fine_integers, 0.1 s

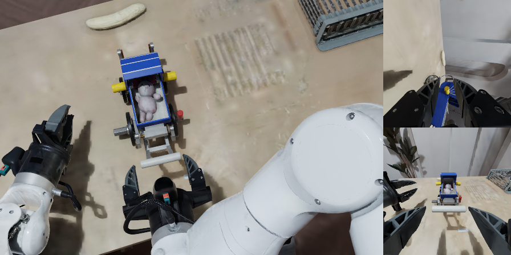R 421 17 175, 88 -2 -47, -2 -100 0, 88. L 593 168 118, 86 -45 -23, 25 -1 97, 27. Camera 175 26 1003, 35 -9 -93, -26 -97 0
42112,1655,17462,26874,-295,16049,8814,59341,16817,11847,15329,10536,6937,2744

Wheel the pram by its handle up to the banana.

42930,1444,16848,26855,-376,15979,8860,59337,16811,11825,15314,10549,6939,2863
